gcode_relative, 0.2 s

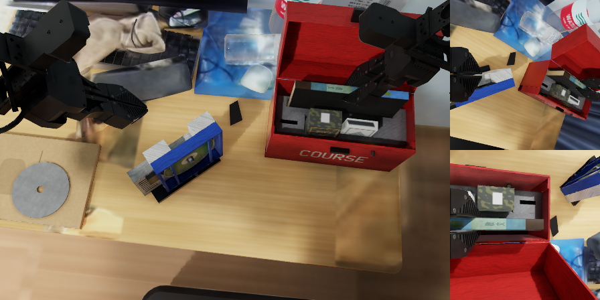R 528 -152 165, 1 34 -94, 100 -1 1, 17. L 399 215 273, 24 -51 -83, -91 -43 0, 2. Camera 155 49 835, 33 4 -94, 11 -99 0

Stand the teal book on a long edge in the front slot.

T1 G91 G1 X0.3 Y-0.2 Z-9.7 A0.0 B0.0 C0.0 S0.0
T2 G91 G1 X0.0 Y0.0 Z0.0 A0.0 B0.0 C0.0 S1.6
